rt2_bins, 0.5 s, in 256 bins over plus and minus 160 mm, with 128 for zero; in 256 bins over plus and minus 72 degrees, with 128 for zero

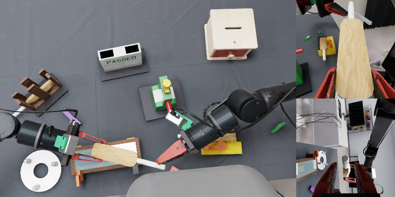R 195 26 290, -42 89 -19, 8 24 97, 32. L 239 185 244, -35 -90 -27, -93 36 0, 38. Camera 211 64 921, 22 -3 -98, -12 -99 0

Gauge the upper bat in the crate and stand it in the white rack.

0 127 132 127 128 128 128 170 128 128 128 128 128 128 255
